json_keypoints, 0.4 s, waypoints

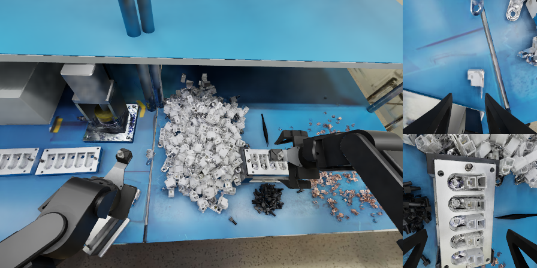R 614 -343 80, 27 23 -93, 96 -5 27, 100. L 546 83 47, 22 -8 -97, -33 -94 1, 41. Camera 432 -68 553, 50 -10 -86, -7 -99 8
{"right": {"points": [580.8, -370.2, 191.9, 556.2, -339.8, 63.6, 671.3, -346.0, 96.0]}, "left": {"points": [519.1, 93.1, 164.0, 535.6, 54.3, 47.6, 555.7, 111.8, 47.2]}}

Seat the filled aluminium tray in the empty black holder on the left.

{"right": {"points": [580.8, -370.2, 191.9, 556.1, -339.7, 63.6, 671.5, -346.0, 96.0]}, "left": {"points": [498.0, 131.2, 204.5, 505.6, 87.3, 88.8, 539.5, 139.7, 88.0]}}
